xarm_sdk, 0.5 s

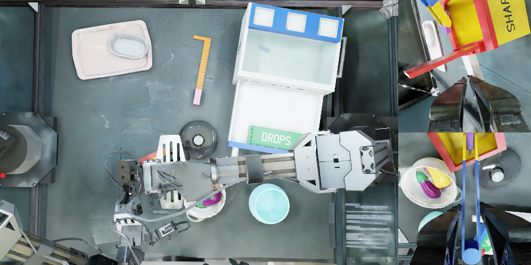R -44 11 153, 1 -21 -98, 100 2 0, 21. L -91 149 107, 83 1 -56, -56 1 -83, 0. Camera 1 -1 861, 6 -3 -100, 0 -100 3
right.set_servo_cartesian([-43.6, 10.5, 152.5, 179.9, 12.4, 90.9])
right.set_gripper_position(313)
left.set_servo_cartesian([-90.8, 149.0, 107.1, -124.0, 0.7, -89.7])
left.set_gripper_position(0)

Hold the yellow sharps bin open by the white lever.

right.set_servo_cartesian([-46.7, 9.4, 146.3, 179.8, 13.1, 91.3])
right.set_gripper_position(158)
left.set_servo_cartesian([-90.7, 149.0, 107.1, -124.0, 0.7, -89.6])
